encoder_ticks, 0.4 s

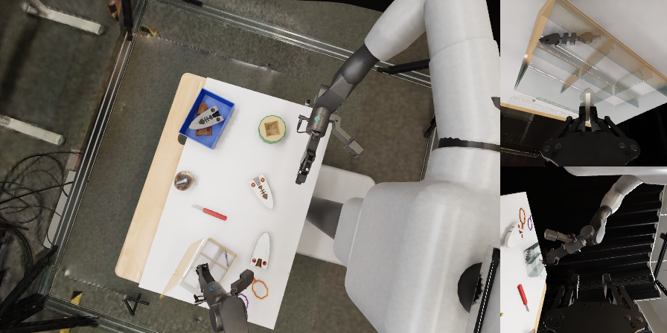R joints 60 74 -124 -106 -64 -18 -64, 196 -102 243, 10 99 11, 2 -12 99, 35. L joints -78 61 120 -106 51 4 -43, 424 273 71, 48 1 -88, -26 96 -13, 7. Camera 325 -62 927, 2 -6 -100, -97 -25 -1
2726,2890,642,839,1323,1848,1314,35,1161,2737,3416,840,2630,2092,1558,7

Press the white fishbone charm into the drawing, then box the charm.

2726,2890,642,839,1323,1848,1314,36,1180,2713,3420,861,2636,2104,1573,0
